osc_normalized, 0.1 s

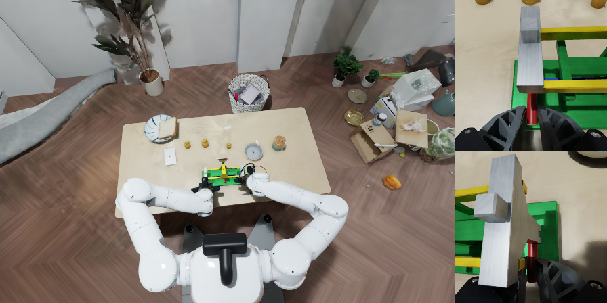R 431 -111 40, 41 24 -88, 2 -97 -26, 10. L 424 90 37, 64 1 -77, 1 -100 0, 10. Camera 1 -6 1289, 44 -2 -90, -5 -100 0

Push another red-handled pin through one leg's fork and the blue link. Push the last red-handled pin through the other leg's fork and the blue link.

[-0.013, 0.002, -0.005, -0.001, 0.010, 0.005, 0.81, 0.003, -0.001, -0.002, 0.000, 0.000, 0.000, 0.80]
